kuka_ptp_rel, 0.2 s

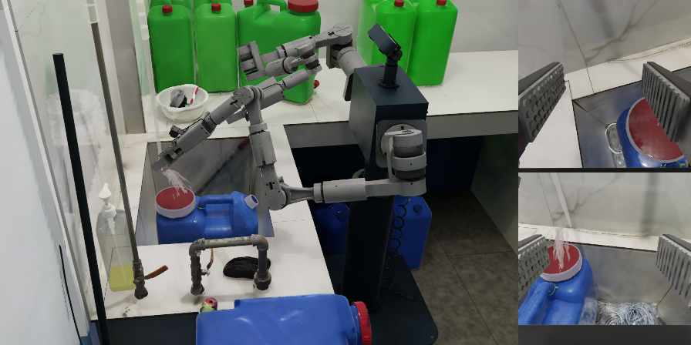R joints -7 92 45 -119 10 127 69, 478 -22 241, 92 14 -38, 16 -99 0, 78. L joints 6 93 -81 -83 -10 111 -22, 674 217 230, 75 -11 -66, -25 -96 -12, 58. Camera 533 1560 1096, -9 -82 -56, -99 11 0

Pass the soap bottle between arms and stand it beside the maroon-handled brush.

R: GRIP(80.3)
L: PTP_REL {A1 0.03, A2 -2.04, A3 6.53, A4 3.53, A5 4.06, A6 -0.27, A7 -10.49}
L: GRIP(59.7)
